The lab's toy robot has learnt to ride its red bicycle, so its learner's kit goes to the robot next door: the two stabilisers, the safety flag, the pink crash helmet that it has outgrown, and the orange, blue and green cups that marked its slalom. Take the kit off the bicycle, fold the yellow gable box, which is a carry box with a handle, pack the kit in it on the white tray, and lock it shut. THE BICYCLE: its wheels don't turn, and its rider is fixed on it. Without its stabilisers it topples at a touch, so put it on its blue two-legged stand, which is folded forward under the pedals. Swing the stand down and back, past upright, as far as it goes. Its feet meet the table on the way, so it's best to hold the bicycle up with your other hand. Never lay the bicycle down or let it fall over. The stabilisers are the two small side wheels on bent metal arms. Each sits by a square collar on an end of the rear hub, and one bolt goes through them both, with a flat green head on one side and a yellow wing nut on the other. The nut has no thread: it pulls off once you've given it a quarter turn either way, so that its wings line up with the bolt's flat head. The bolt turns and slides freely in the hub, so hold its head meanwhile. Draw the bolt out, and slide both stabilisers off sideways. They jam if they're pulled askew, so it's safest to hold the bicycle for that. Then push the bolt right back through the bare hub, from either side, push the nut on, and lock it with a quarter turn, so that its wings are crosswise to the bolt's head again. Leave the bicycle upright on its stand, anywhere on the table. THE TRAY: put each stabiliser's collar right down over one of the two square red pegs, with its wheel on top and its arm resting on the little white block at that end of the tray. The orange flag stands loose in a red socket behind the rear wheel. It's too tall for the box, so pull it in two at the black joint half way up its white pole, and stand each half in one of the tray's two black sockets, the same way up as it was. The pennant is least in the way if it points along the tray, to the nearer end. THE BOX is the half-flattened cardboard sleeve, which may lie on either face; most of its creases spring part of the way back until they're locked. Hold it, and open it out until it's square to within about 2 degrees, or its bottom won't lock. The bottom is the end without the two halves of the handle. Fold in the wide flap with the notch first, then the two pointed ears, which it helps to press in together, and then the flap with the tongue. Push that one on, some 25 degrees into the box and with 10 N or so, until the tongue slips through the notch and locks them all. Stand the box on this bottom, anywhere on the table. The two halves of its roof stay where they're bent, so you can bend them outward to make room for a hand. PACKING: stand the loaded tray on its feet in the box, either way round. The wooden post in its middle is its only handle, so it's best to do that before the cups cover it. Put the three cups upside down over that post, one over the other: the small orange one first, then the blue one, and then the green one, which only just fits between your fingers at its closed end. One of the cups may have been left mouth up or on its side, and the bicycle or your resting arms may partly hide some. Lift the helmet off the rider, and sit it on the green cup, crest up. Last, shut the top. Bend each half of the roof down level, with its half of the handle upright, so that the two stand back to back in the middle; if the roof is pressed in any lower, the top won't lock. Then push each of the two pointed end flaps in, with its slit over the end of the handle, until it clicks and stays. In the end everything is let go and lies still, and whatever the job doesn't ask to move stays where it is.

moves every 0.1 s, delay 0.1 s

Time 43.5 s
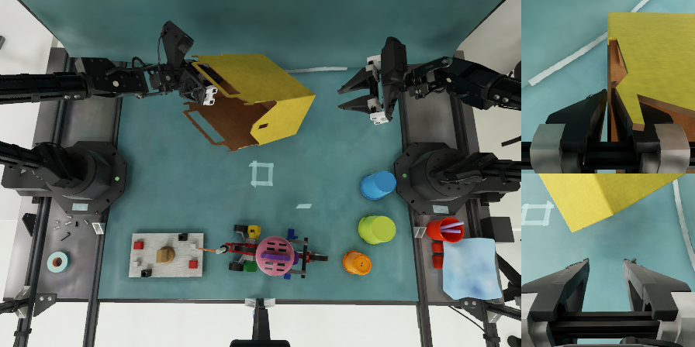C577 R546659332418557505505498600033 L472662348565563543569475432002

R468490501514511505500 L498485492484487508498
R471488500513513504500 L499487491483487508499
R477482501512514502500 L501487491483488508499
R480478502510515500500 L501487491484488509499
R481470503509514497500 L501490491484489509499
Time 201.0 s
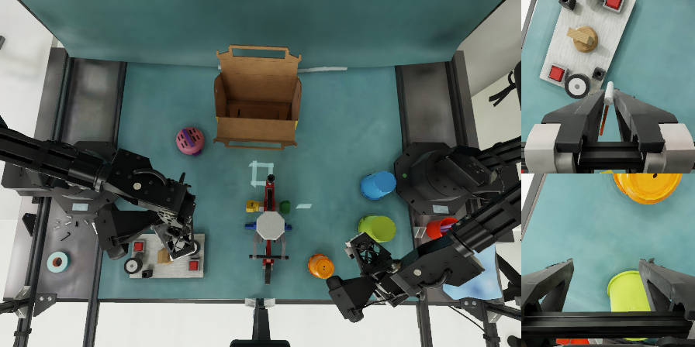C577 R559678232501600501447500585065 L448658255469594483462504592007

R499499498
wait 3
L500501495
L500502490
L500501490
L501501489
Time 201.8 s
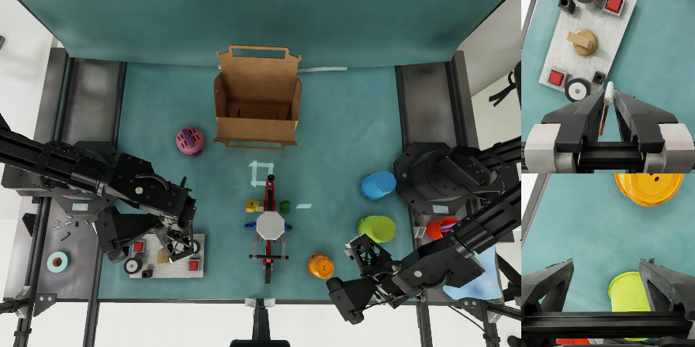C577 R559677232501600501447500585065 L447659253467593484463503593007

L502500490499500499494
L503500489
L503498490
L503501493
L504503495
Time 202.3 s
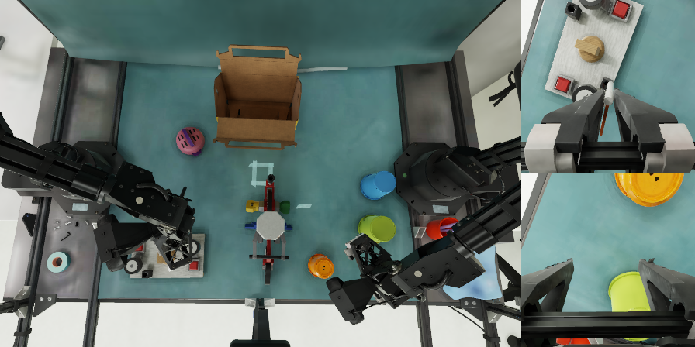C577 R559677232501600501447500585065 L447660250467593484464503593007

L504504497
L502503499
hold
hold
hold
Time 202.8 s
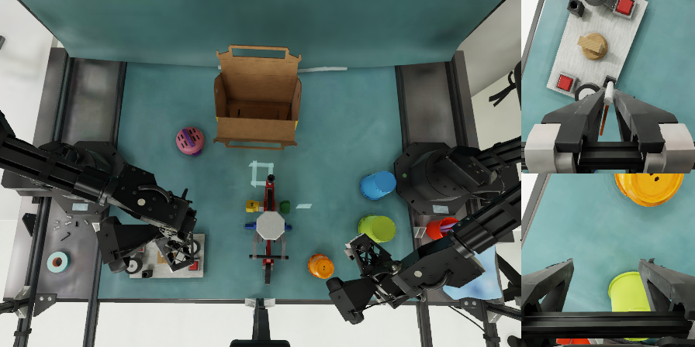C577 R559677232501600501447500585065 L448662249468593483463504593007

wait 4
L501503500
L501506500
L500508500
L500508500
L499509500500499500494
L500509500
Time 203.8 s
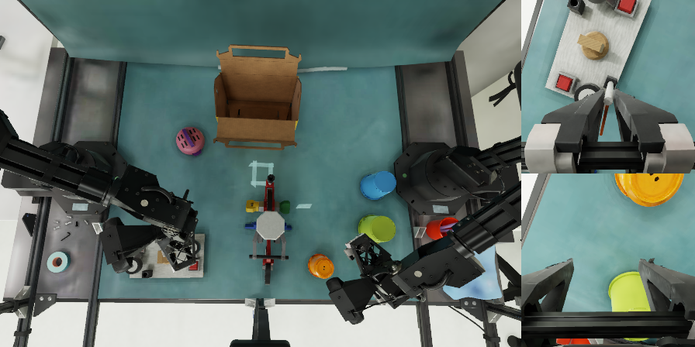C577 R559677232501600501447500585065 L448664249469593483462504593007

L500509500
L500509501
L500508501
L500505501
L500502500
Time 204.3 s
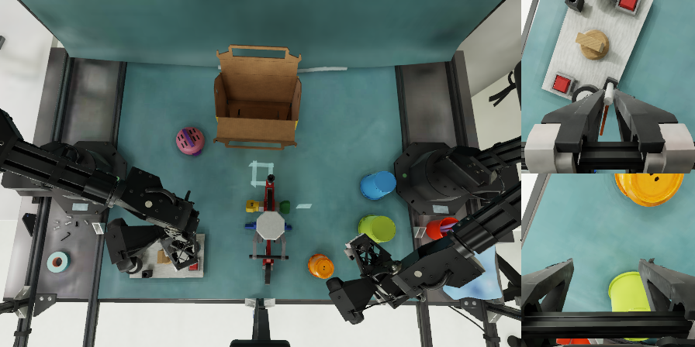C577 R559677232501600501447500585065 L448668249469593483462504592007

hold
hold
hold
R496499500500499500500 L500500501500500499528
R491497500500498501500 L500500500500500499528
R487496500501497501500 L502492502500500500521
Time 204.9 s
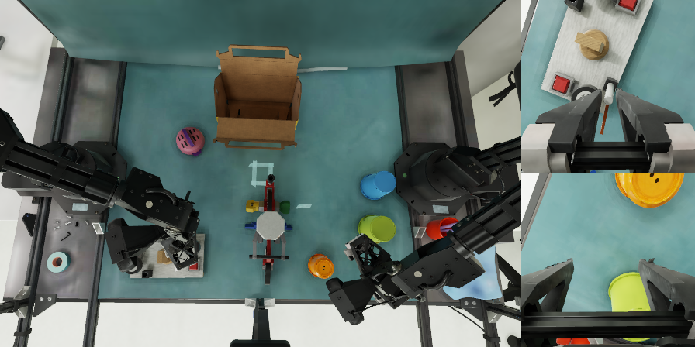C577 R558677231501600500446500584065 L448668249469593483462504592031

R485497501 L505484503
R484497502501498500500 L509477504
R484496502500498501500 L512474505
R484496502500498501500 L514478506500498497500
R484496502500498501500 L515483507501496496500
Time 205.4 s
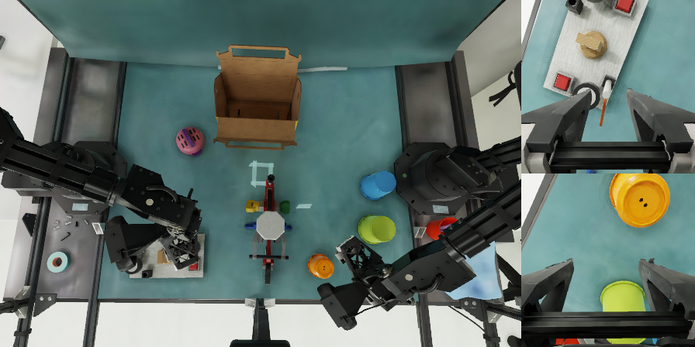C577 R553676231499600501443499582065 L449662250466593484463503593034

R485498502501498500500 L524485513503491495500
R486498501 L533485519505486494500
R489498501500499500500 L531487519505487495500
R489498502 L532489520505487496500
R488498502500498500500 L535488521506486496500
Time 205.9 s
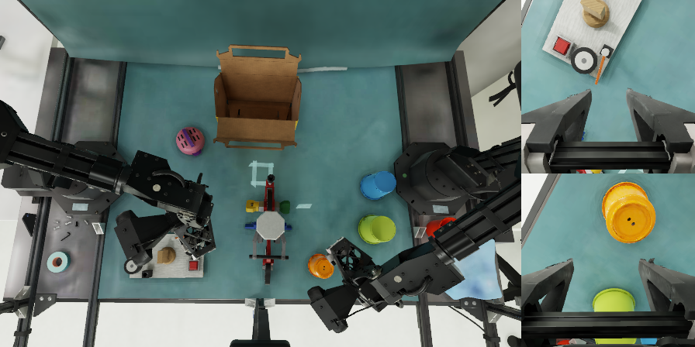C577 R548675230499600501440499580065 L460658256474595484449500586034

R490499502 L532489519506487496500
R490498502 L533488521506486495500
R489498501500499500500 L535488522506486495500
R489498502 L533488520505487495500
R490500502 L534489522505486496500
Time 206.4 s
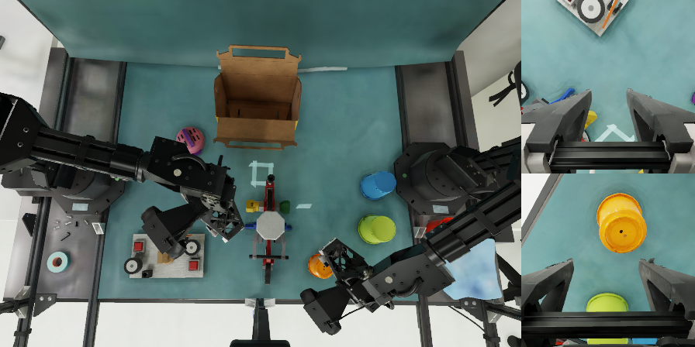C577 R545675230499600501438499579065 L471655264480597488434496575034

R490501501500499500500 L536489523505485495500
R491501501 L531489521504487495500
R491501501500499500500 L532488522505486494500
R490502501500499499500 L535487523506485494500
R492501502 L531488519505487494500
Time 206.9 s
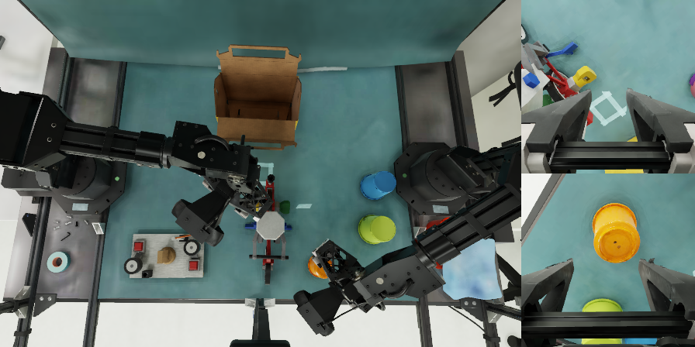C577 R541676230500600502436499577065 L486652273487599491419495558034

R491502502499499500500 L531491518506487494500
R492502501 L531493517507487495500
R492502501 L530493516506488495500
R493501501500500499500 L526495514505490495500
R493500502 L521497512505491495500
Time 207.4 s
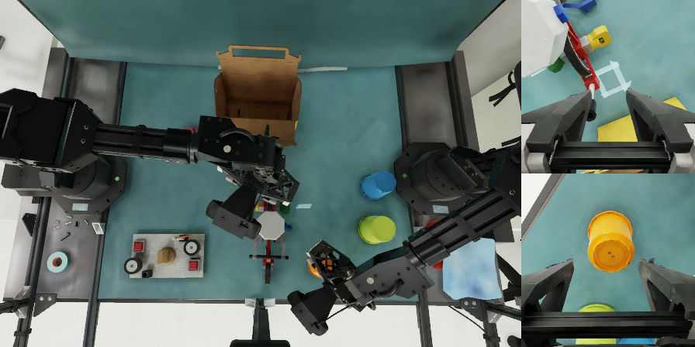C577 R539677230500600502435499576065 L497652278492600497410494543034

R494500502 L518498510504493496500
R495500502 L515496508503494496500
R496500501 L513495508503495496500
R496499502 L512495508502495496500
R496499502 L511495507502495496500
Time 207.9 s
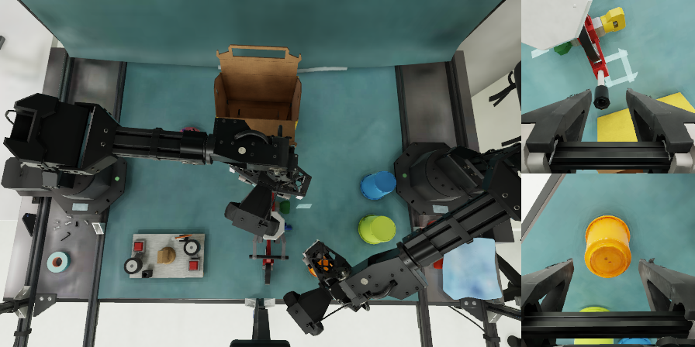C577 R537678230501600502435499576065 L501654280493600501407493536034

R496499502499500500500 L511494507502495496500
R496499502 L511494507502496496500
R497499502 L508492505502497497500
R497498502 L506492505501498497500
R497498502 L505491504501498497500
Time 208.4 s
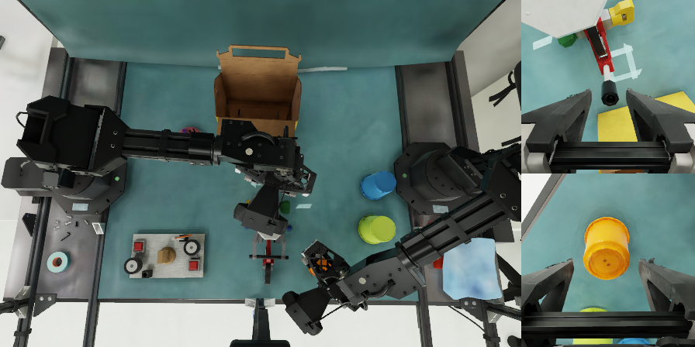C577 R537678230501600502435500576065 L504655281494600503406493532034

R497498502 L505490503500498496500
R498498501 L504490504500498496500
L504490504500499496500
L503491503500499497500
L502491501
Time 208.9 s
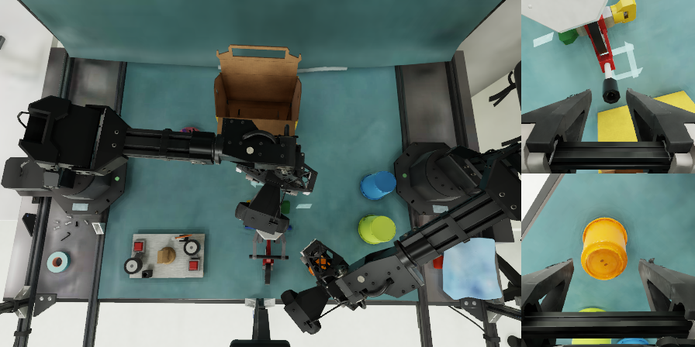C577 R536678230501600501435500576065 L505655282495600503405494531034

L501492501
L500494500
L500495500
L500496500
L500498500
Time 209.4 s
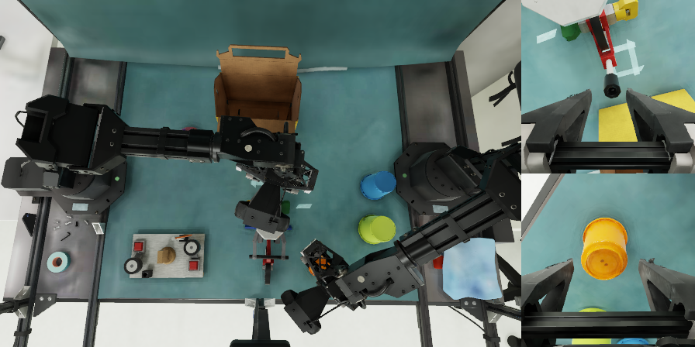C577 R536678230501600501435500576065 L505654282496600503405495531034

hold
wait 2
L498502500500499498500
L497503500500498496500
L496504500
L496505500
